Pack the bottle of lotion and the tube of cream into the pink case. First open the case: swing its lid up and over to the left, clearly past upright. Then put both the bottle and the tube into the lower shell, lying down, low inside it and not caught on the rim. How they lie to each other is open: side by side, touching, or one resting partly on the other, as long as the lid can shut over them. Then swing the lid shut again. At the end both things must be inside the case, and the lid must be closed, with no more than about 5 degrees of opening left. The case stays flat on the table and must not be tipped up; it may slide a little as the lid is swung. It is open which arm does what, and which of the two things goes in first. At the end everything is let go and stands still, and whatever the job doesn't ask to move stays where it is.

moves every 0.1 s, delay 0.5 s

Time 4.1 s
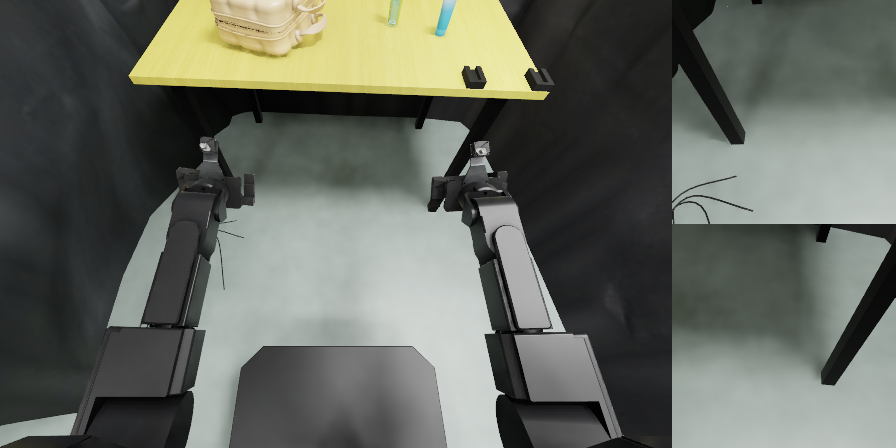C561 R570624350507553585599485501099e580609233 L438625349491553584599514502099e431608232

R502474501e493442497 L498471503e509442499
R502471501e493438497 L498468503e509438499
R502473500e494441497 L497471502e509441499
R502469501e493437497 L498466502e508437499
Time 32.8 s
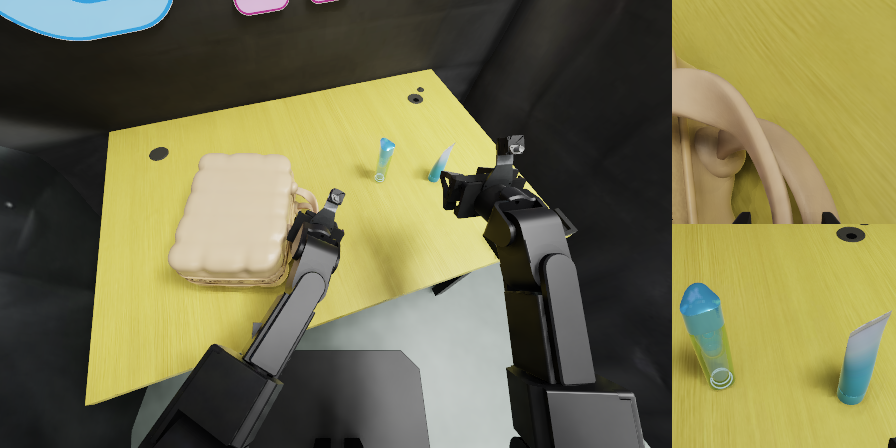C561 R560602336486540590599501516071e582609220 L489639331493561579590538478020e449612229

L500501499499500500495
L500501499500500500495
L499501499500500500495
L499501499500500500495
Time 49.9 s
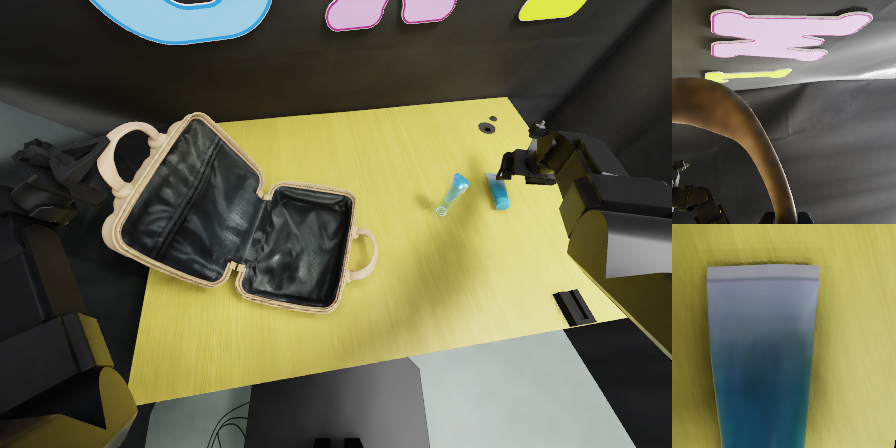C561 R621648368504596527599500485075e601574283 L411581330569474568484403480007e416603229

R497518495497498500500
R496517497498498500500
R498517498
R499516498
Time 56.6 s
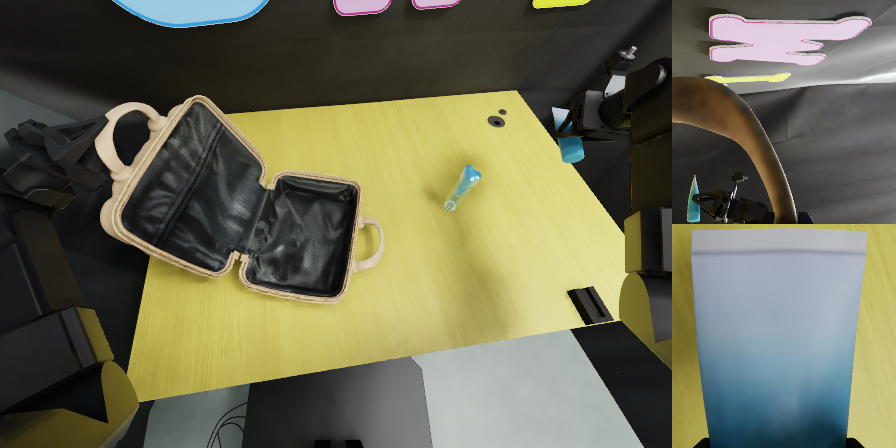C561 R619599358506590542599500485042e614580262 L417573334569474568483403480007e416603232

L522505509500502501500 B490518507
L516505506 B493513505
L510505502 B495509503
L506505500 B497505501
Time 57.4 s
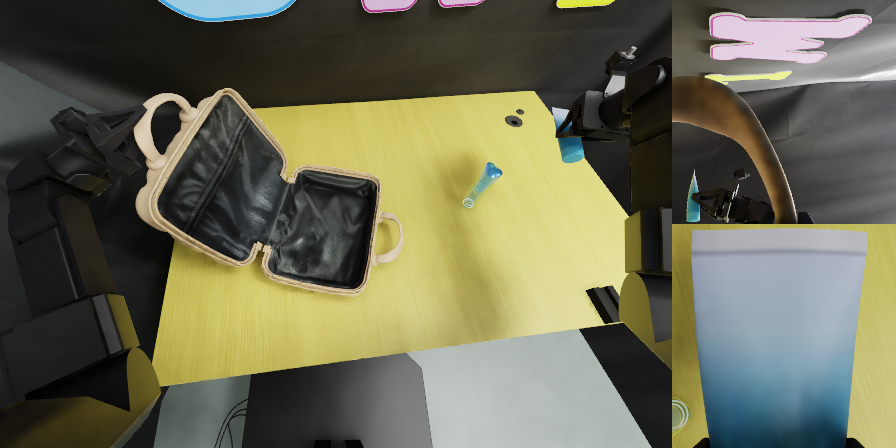C561 R619599358506590542599500485042e614580262 L427573339571474566484403480007e421604236

L504505500
L503505501
L503505500
L503505500
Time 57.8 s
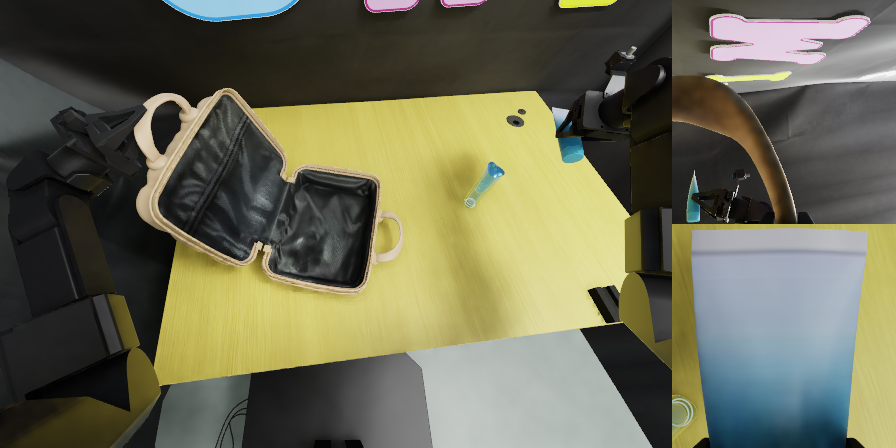C561 R619599358506590542599500485042e614580262 L427573339571474566484403480007e421604236

L502505500
L501505500
L501505500
L501504500
L500503500
L500503500
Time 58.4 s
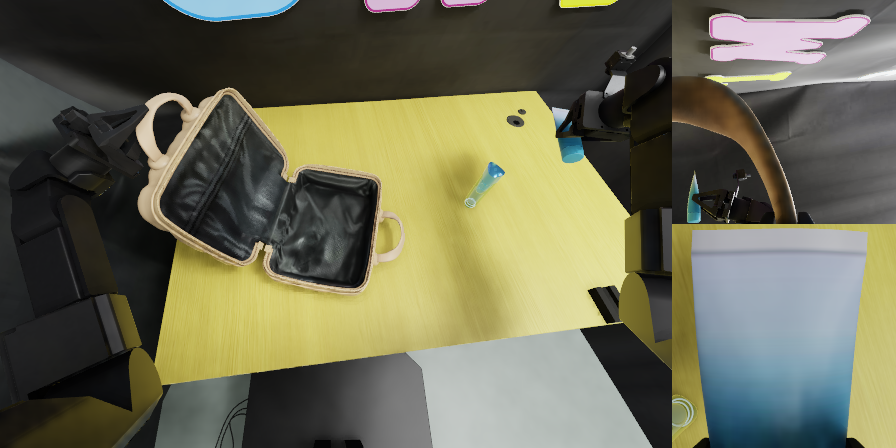C561 R619599358506590542599500485042e614580262 L428573339571474566484403479007e421604236

L500502500
L500502500
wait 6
R495501498
R489502497501498500500
R476503493503495500500
R464505491504493500500e502507485
R449507489506491501500e500510483
R446507486505488498500
R442505483507488499500
R434505484508488501500
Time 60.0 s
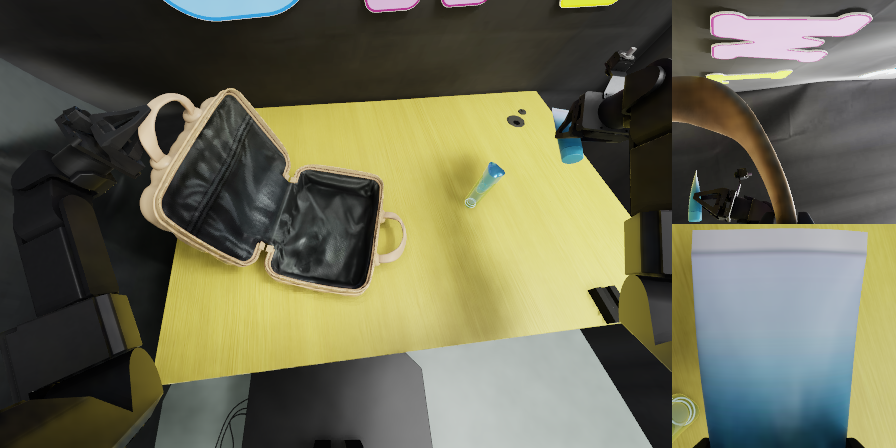C561 R617599357507590543599499486042e614581260 L428573339571474565484403480007e421604236

R426508483508486501500e487517486
R428509482508486501500e489514488
R433506481507487500500
R433507481506488501500
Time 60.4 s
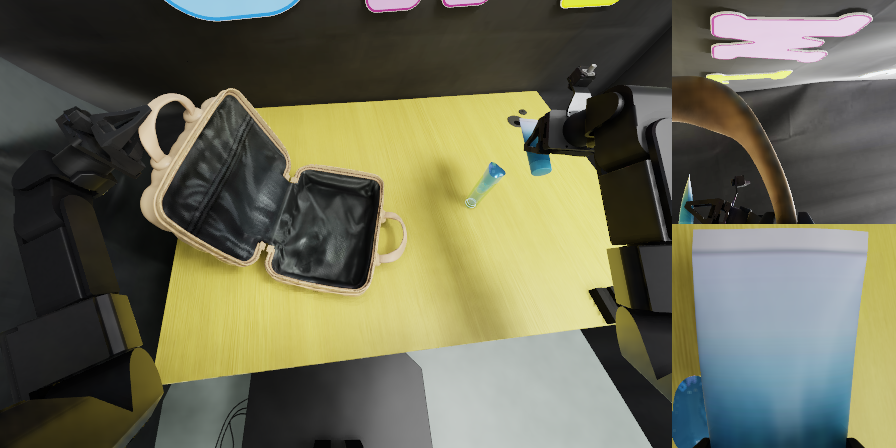C561 R599602352501586550600501498042e613586254 L429574339571474565484403480007e421604236

R431507482504489503500
R436507482503491502500
R436506482501492503500e475514504
R433507481498492503500e472513507
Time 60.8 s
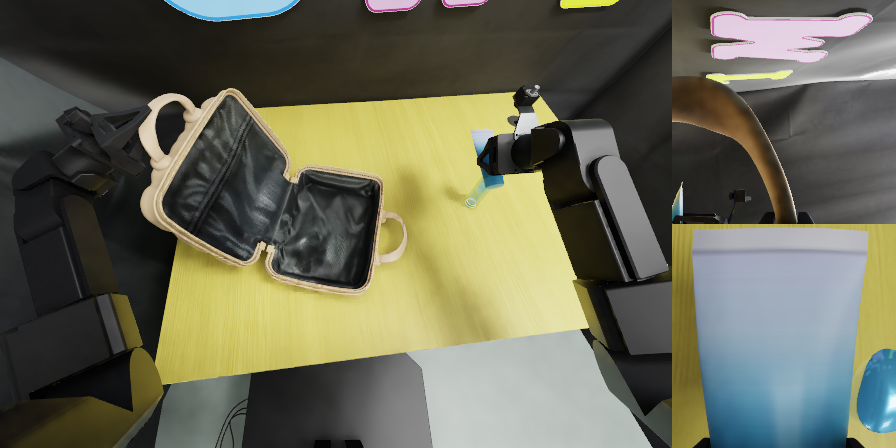C561 R574606345492581558599500514042e607592249 L429574339571474565484403480007e421604236

R433508481497492502500
R430507482497493504500
R432507481496494503500
R434508481495494503500
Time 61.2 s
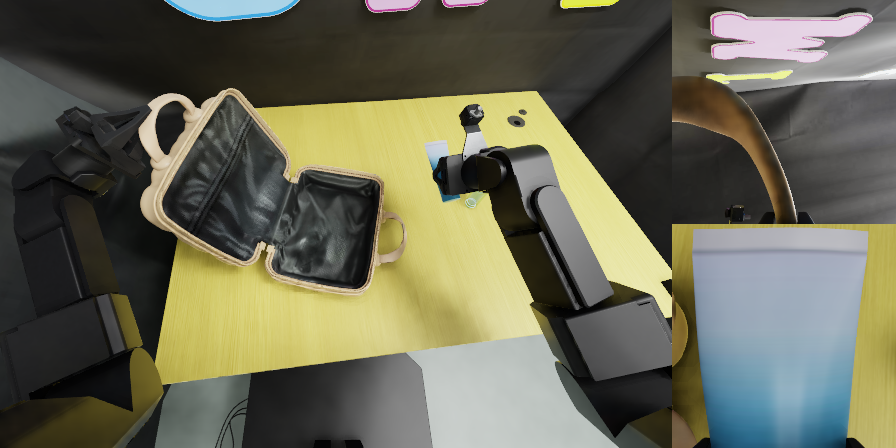C561 R549610338483579559597502526042e597599248 L429574339571474565484403480007e421604236

R437510483496494502500
R441512484495495501500
R447517484493496501500e466504509
R451521486492496500500e470502510
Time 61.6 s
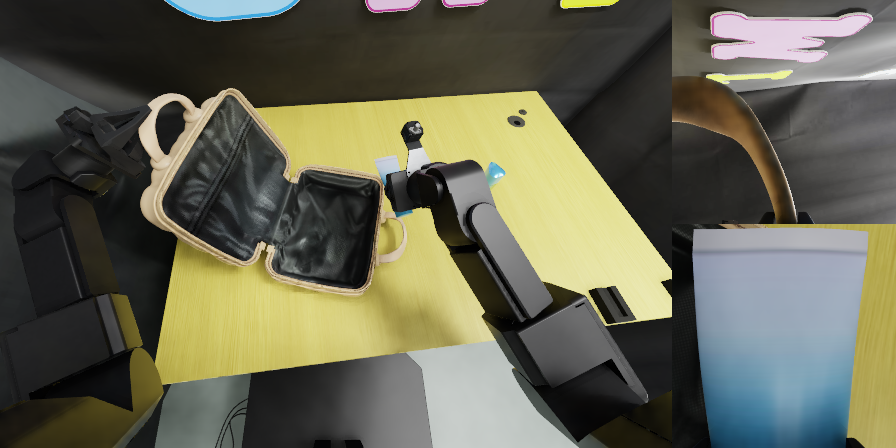C561 R524613331477581553594504534042e584603251 L429574339571474565484403480007e421604236

R464530490490495497500
R473533495489497496500
R486540497487498495500
R492544498486498495500e494495516
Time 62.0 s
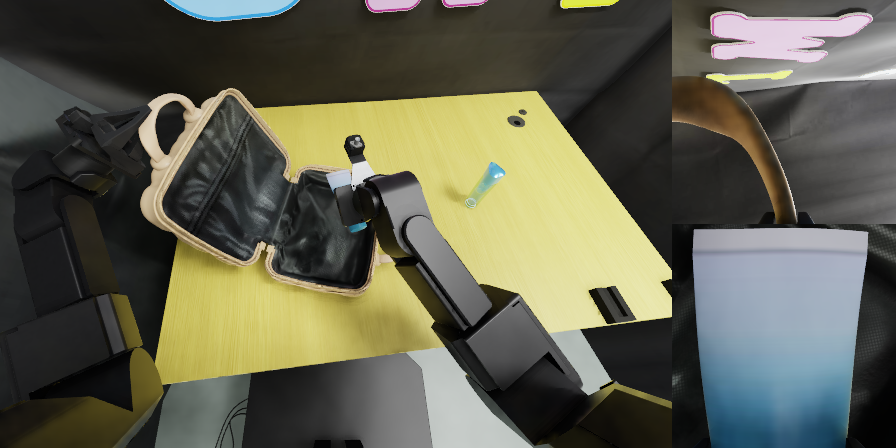C561 R502617324472584546592510539042e570606253 L429574339571474565484403480007e421604236

R498539501490499495500e498494517
R501533503494498494500
R502526500495499496500
R501521500496500497500
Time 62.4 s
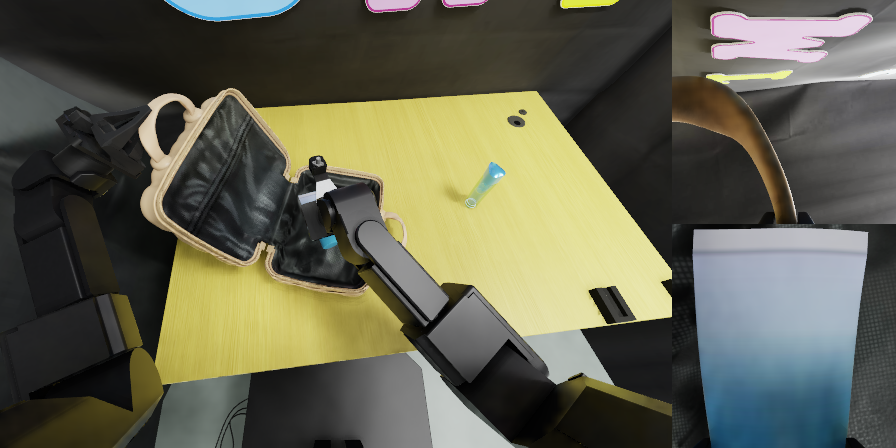C561 R491630320474591532590511542042e562606256 L429574339571474565484403480007e421604236

R498511500
R496506501e503496511
R494501501e503496510
R500499504
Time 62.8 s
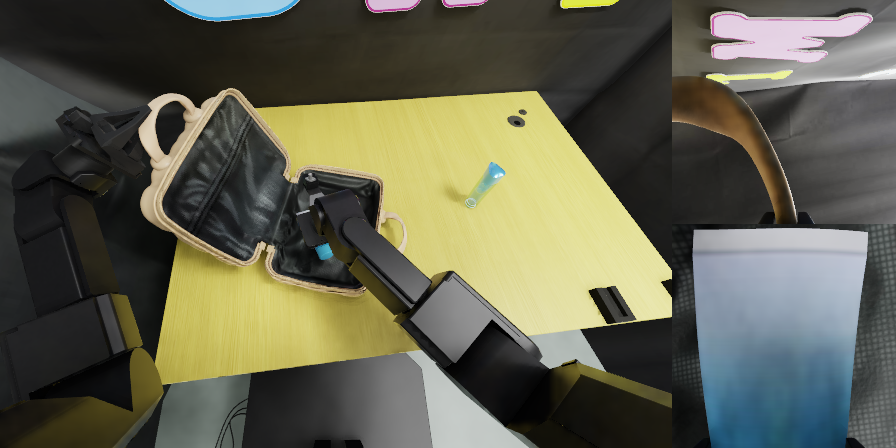C561 R491644320479596521590511542042e560605260 L429574339571474565484403480007e421604236

R504501503
R504501503
R504502503
R504501503
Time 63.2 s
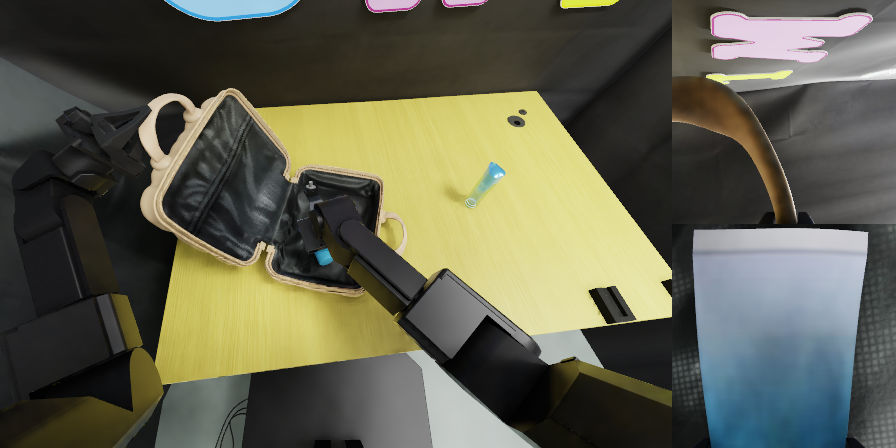C561 R488646319478596518590512543042e560604261 L429574339571474565484403480007e421604236

R504501503
R504501503
R503502502
R503502501
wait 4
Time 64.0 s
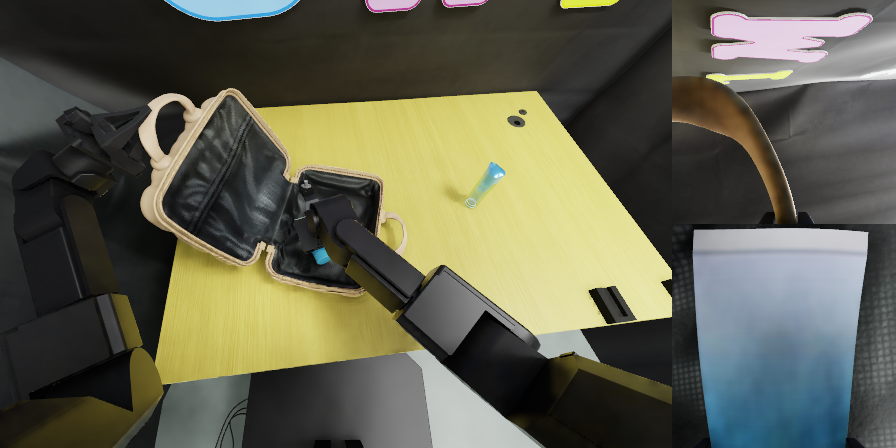C561 R489646319479596519590511543042e560604262 L429574339571474565484403480007e421604236

hold
R499500500500500501515
R499500500500500501515
R500501499500500500510
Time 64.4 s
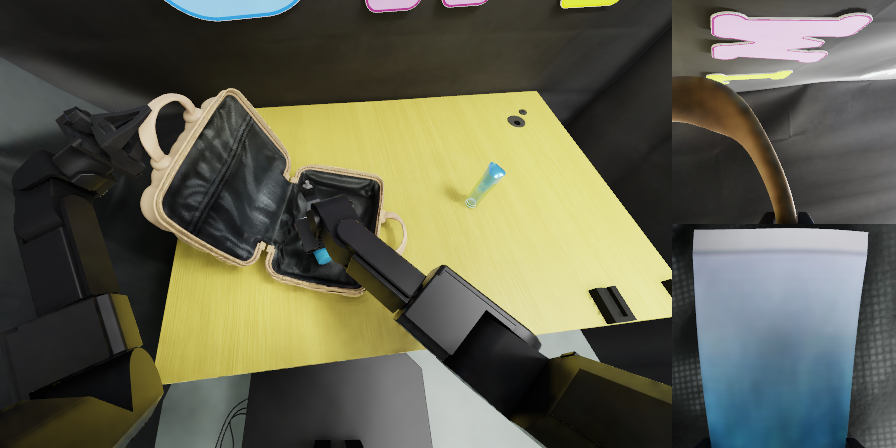C561 R489647319479596519590511543042e560604262 L429574339571474565484403480007e421604236

R500501499
hold
hold
R499497499
R500493499
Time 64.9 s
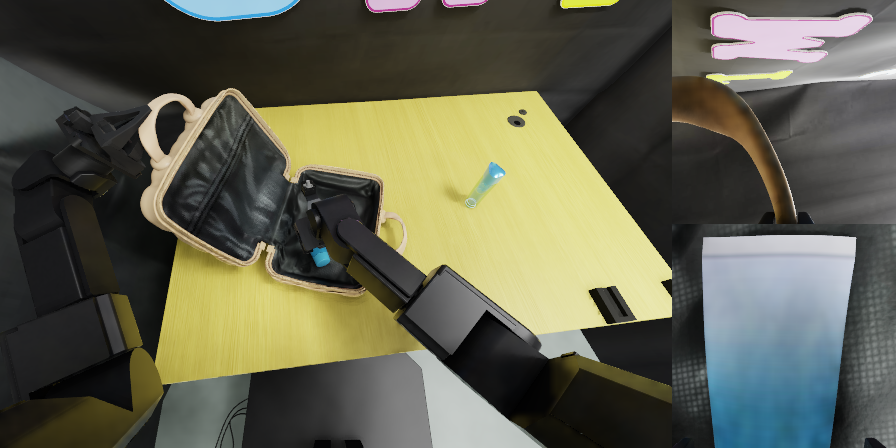C561 R490646320479596519590511542056e561604262 L429574339571474565484403480007e421604236

R499483501502500501500
R499475503504500502500
R498462503508500504500e512496508
R498452503512501505500e515495508
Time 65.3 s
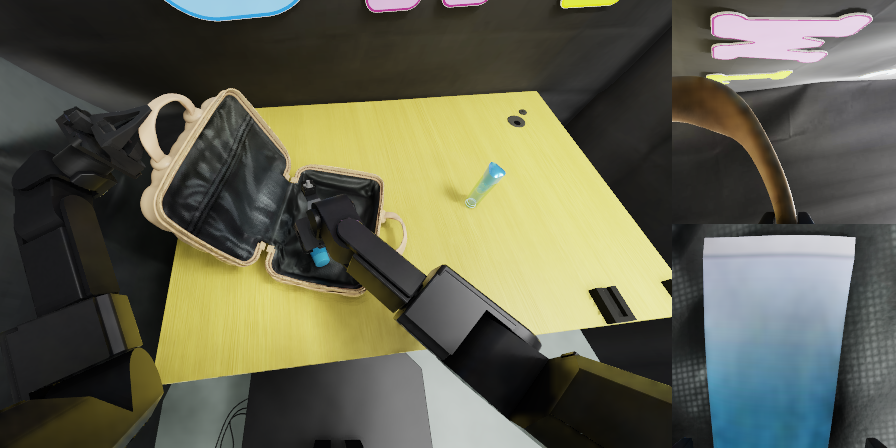C561 R490647319479596518590511542056e561604262 L429574339571474565484403480007e421604236

R506449502516499506500
R510452500518499508500
R528463498517500507516
R540474494515501505516
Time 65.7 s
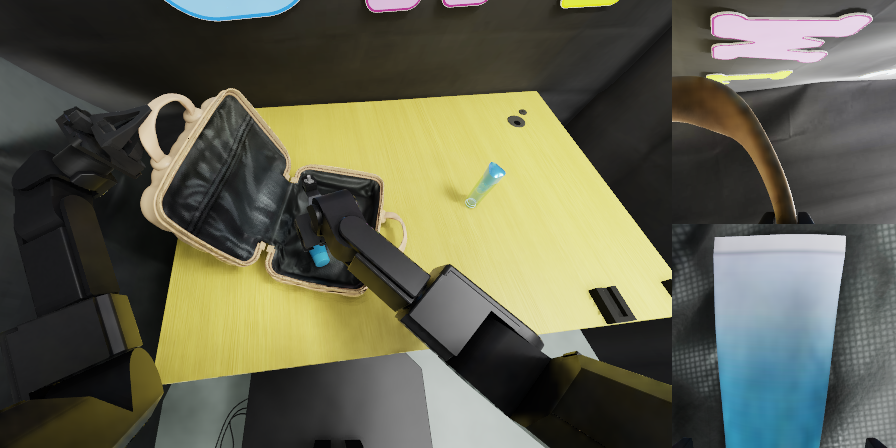C561 R491639320479595522591511540056e563603263 L429574339571474565484403480007e421604236

R552482496513502503509
R555485498511501502500
R560488498510502502500
R564488498511503502500
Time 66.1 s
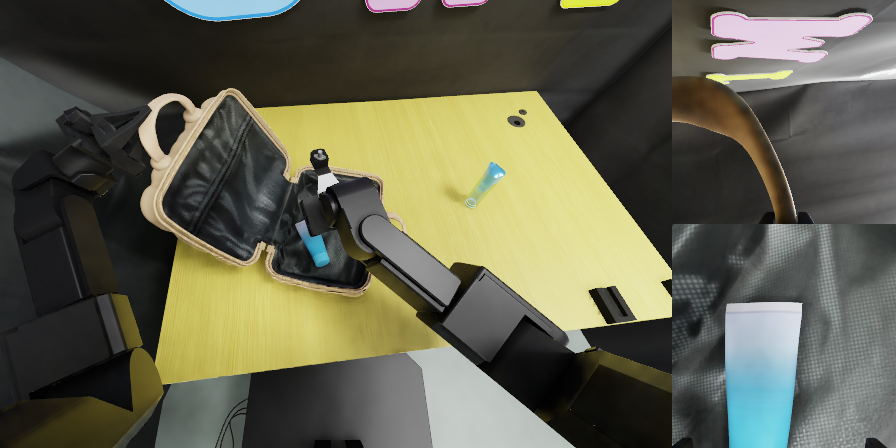C561 R496620322471585544590509543063e574602262 L429574339571474565484403480007e421604236

R565491497512505502500
R565493498514507501500
R561497496513509501500
R559500496513511502500
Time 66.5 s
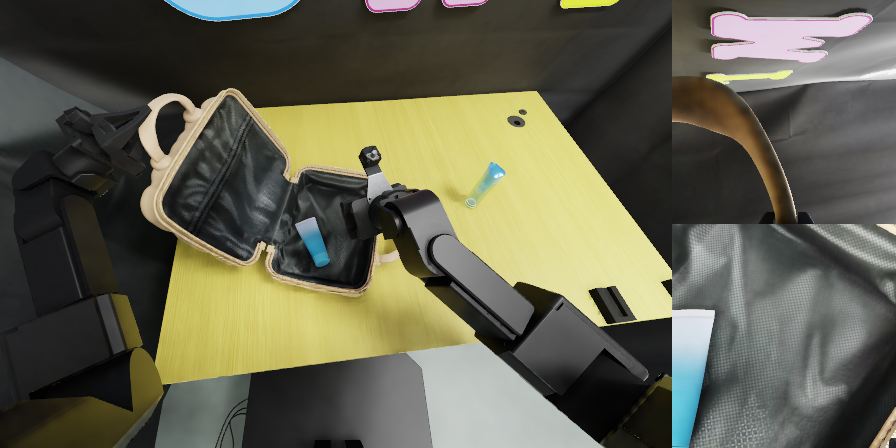C561 R519614323470575559591504541071e594599251 L429574339571474565484403480007e421604236

R558505496515514503500
R561511497516516502500
R558523496513516502500
R558530497511515502500e494504465
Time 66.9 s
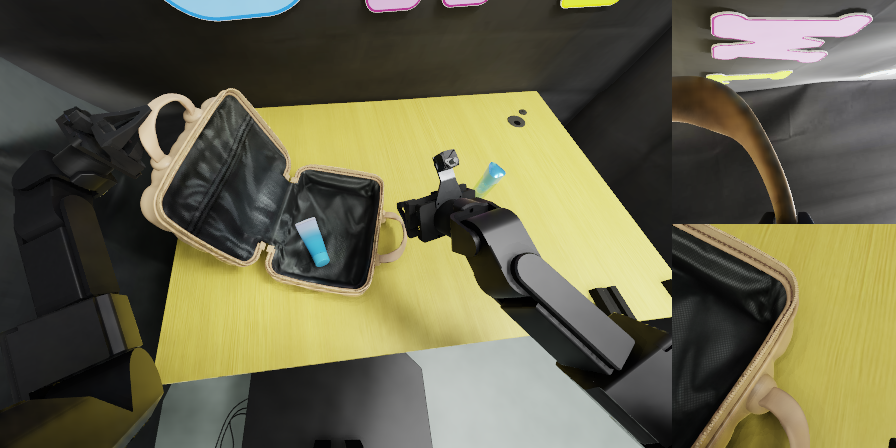C561 R545610325475559577594498533071e612592236 L428574339571474565484403480007e421604236

R551536497508513502500
R547541497506513502500
R531539497504510503500
R526535496502508503500
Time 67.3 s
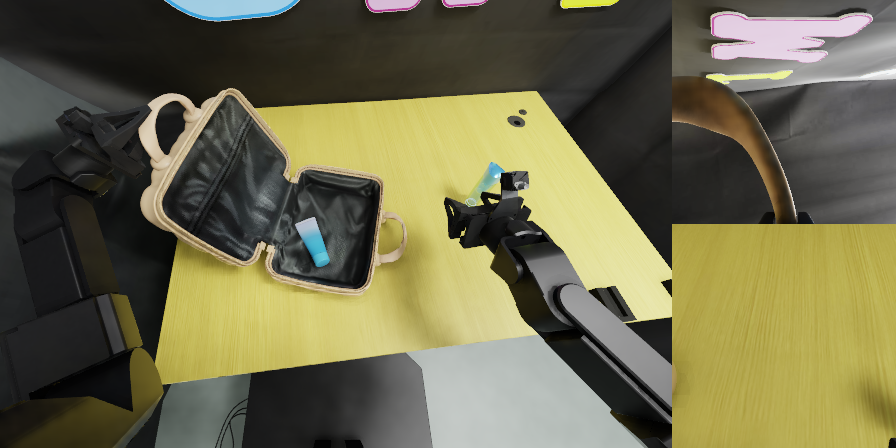C561 R568609325489534593599498513071e618588221 L428574339571474565484403480007e421604236

R516526496501506502500
R512522495499505501500
R502515495499502502500
R500511496499502502500
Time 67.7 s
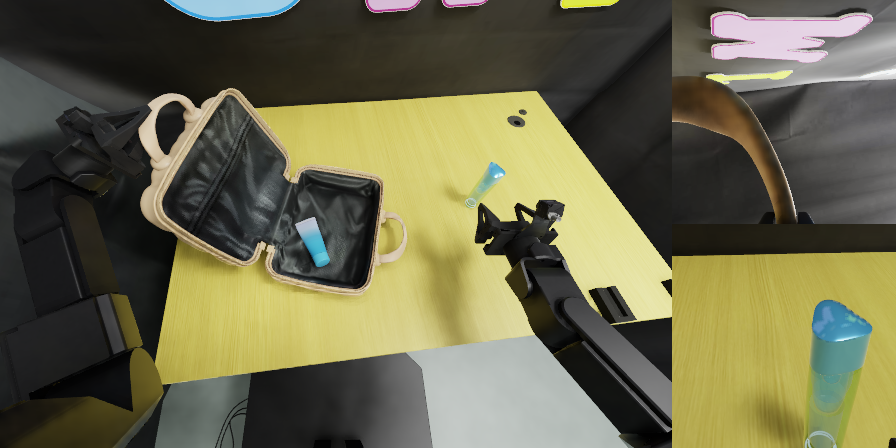C561 R586619326502519598600498498071e617588213 L428574339571474565484403480007e421604236

R498508496
R497509496498501502500
R497508496
R497508496
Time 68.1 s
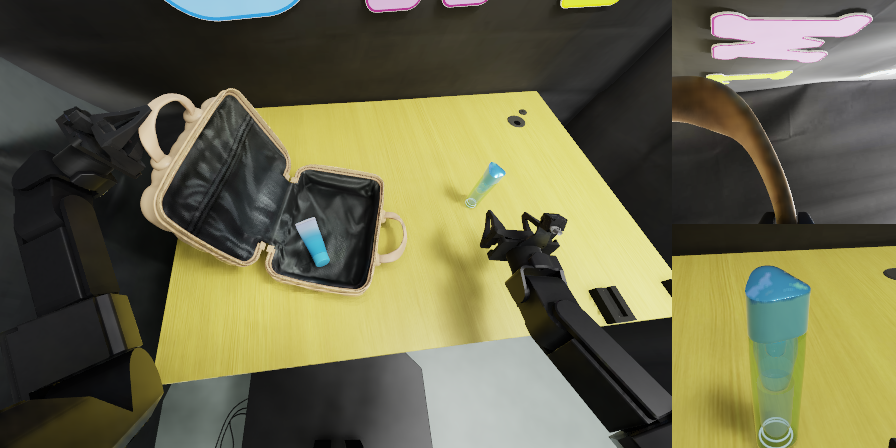C561 R592624326507516599600498494071e615590212 L428574339571474565484403480007e421604236

R498507497
R499505498
R500503499
hold
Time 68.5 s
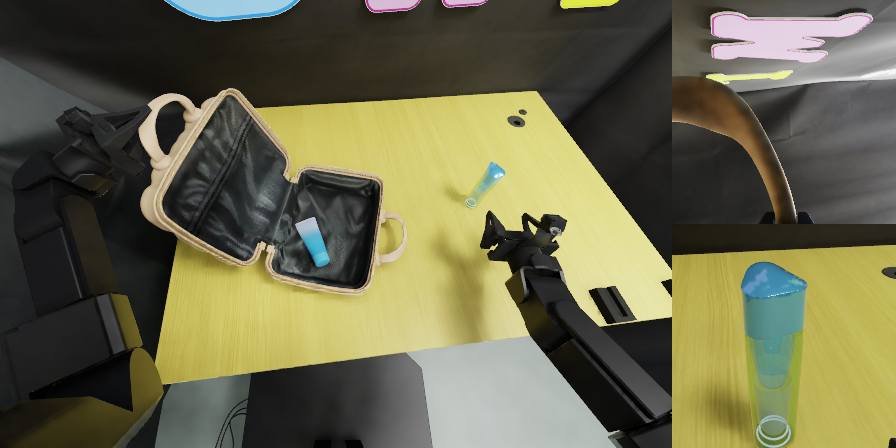C561 R592624326507516598600498493071e615590212 L428574339571474565484403480007e421604236

hold
R500505507
R501509515
R502516532
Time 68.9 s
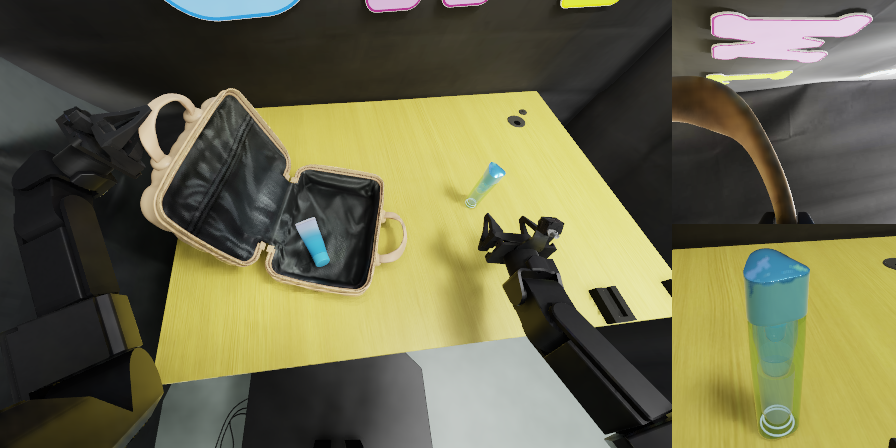C561 R591625326507517598600499493071e614591212 L428574339571474565484403480007e421604236

R502518546
R502521547
R504521543
R504518539
R504515538
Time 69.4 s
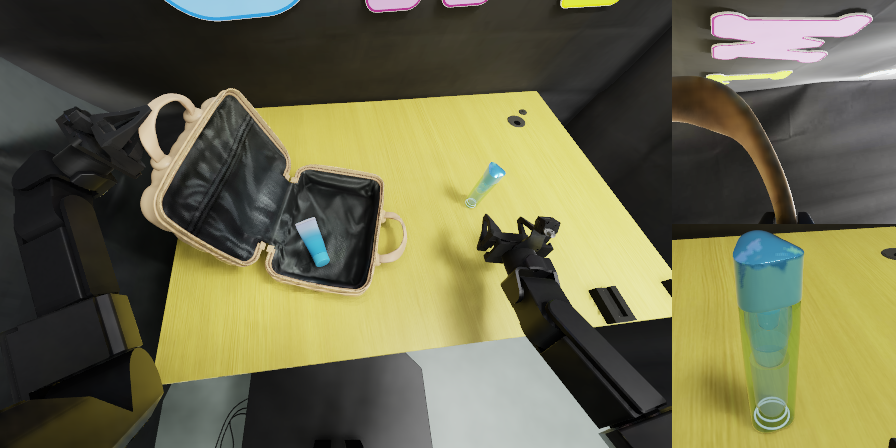C561 R592629330508518598600500492071e612592217 L428574339571474565484403480007e421604236

R502509527
R501506517
R499503507500500500495
R497502503500499500495
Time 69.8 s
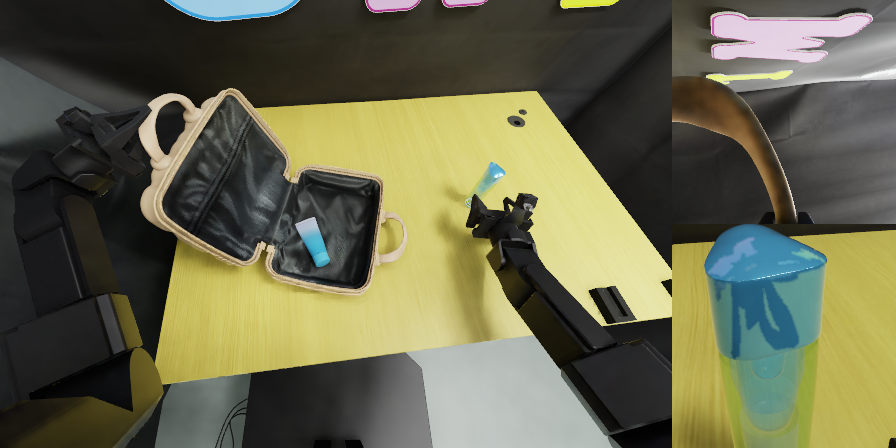C561 R593636348508517598600500492071e608596232 L428574339571474565484403480007e421604236

R495498504501499500490
R497497504501499500490
R497498504501499500490
R497498504501499500490
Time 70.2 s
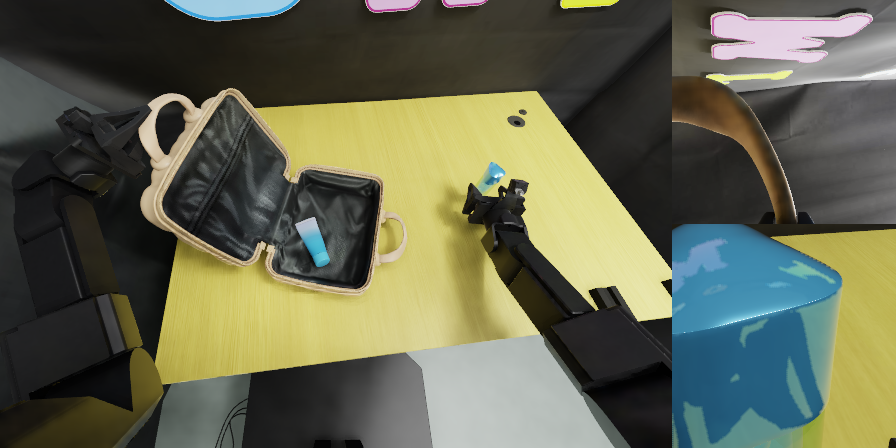C561 R595638355509518598600500491069e606596240 L428574339571474565484403480007e421604236

R498498503501499500490
R499499501500500500490
R499500500500500500490
R499499500501500500490
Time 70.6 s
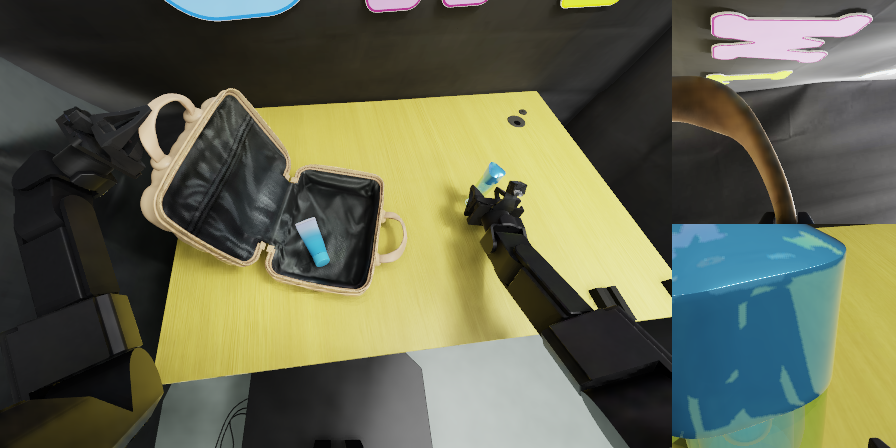C561 R594638355508518598600500491054e605596240 L428574339571474565484403480007e421604236

R499500500500500500490
R499500501500500500490
R499500500500500500495
R499500500500500500495
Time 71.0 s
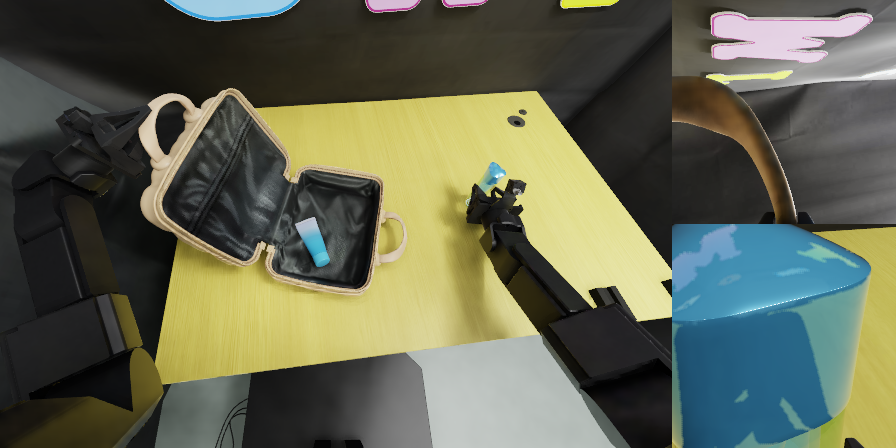C561 R594638356508517598600500492038e605596241 L428574339571474565484403480007e421604236

R500500500500500500495
R500501500500500500505
hold
hold
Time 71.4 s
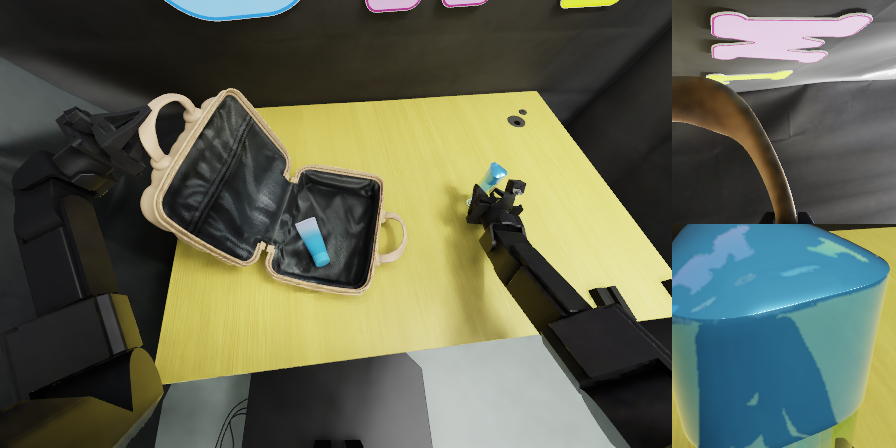C561 R594638356508517598600500492036e605596241 L428574339571474565484403480007e421604236

R500496500
R500492500
R496481499500499500500
R494471499499498499500
R482463497496494499500
R480456495493492497500
R467454493489489496500
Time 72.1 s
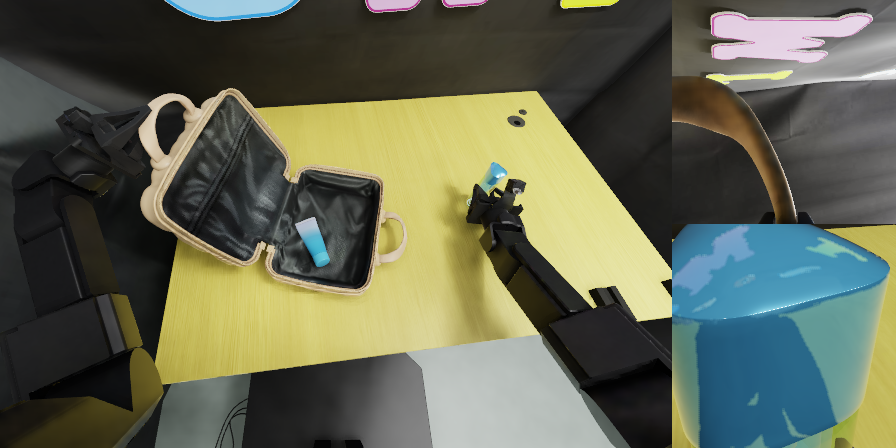C561 R593638356508519598600500492036e606596240 L428574339571474565484403480007e421604236

R453458490486486497500
R443461490484484497500
R443460492484484496500
R445461493485485497500e497494531
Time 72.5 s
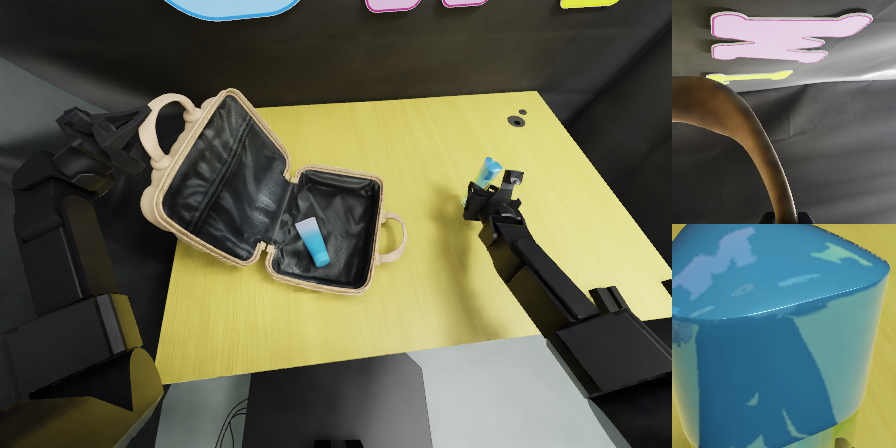C561 R587631353504532595600500496036e608595239 L428574339571474565484403480007e421604236

R447467491484486497500e489498534
R444478490483489498500
R435483491484489499500
R435492490485490499500
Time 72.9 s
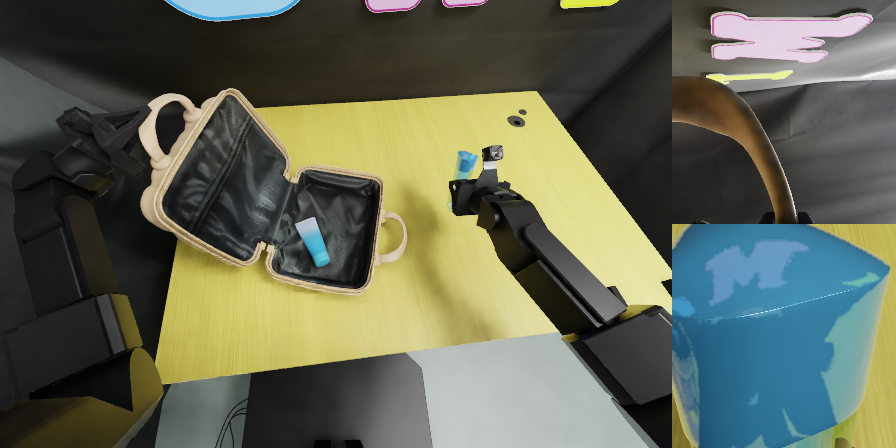C561 R565623346488561578599499515036e611591244 L428574339571474565484403480007e421604236

R443498490486493498500
R444506489484495497500
R442510489482495496500
R446515491482495496500e461490541
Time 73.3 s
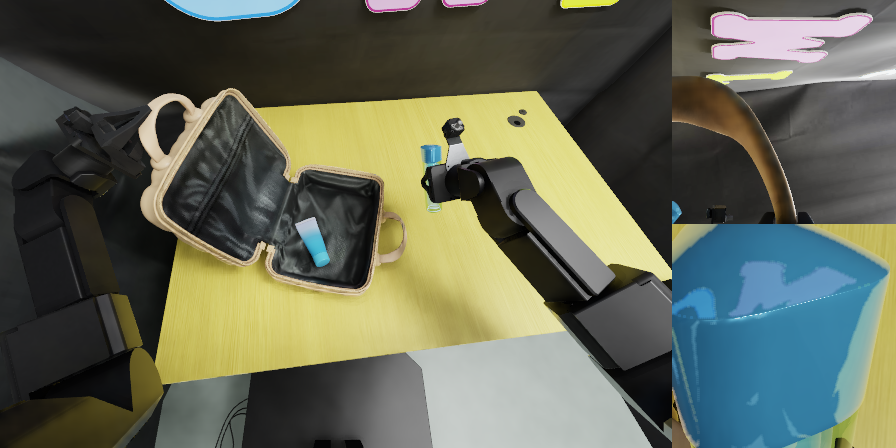C561 R544616340481583553595502531036e604590257 L428574339571474565484403480007e421604236

R454518494484496495500e473474549
R473528496484496492500
R482534499485496491500
R490543498484499493500e478490518
